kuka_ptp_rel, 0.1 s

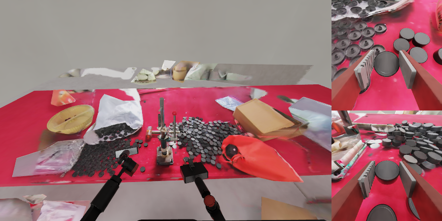R joints 92 -104 -94 -62 54 0 -69, 518 -140 46, 90 17 -41, 19 -98 0, 33. L joints -94 -112 106 -75 53 49 -47, 621 273 47, 72 17 -67, 23 -97 0, 33. Torso joints 617. Base. Camera 104 -2 783, 80 0 -60, 0 -100 -1

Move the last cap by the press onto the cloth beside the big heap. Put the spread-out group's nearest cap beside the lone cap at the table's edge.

R: PTP_REL {A1 0.00, A2 0.00, A3 0.20, A4 -0.11, A5 -0.31, A6 0.07, A7 0.20}
R: GRIP(26.1)
L: GRIP(26.6)
